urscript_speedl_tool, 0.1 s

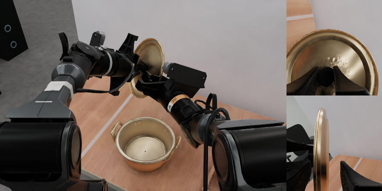R 27 439 569, -39 12 91, 82 49 29, 44. L -17 428 606, 50 54 68, 33 -84 42, 23. Camera 651, 0 66 75, 100 0 0

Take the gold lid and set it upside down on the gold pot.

speedl(in_tool([0.003, -0.002, 0.005, 0.00, 0.00, 0.00]), a=5) # right
rq_move(142) # right
speedl(in_tool([0.000, 0.000, 0.000, 0.00, 0.00, 0.00]), a=5) # left
rq_move(255) # left
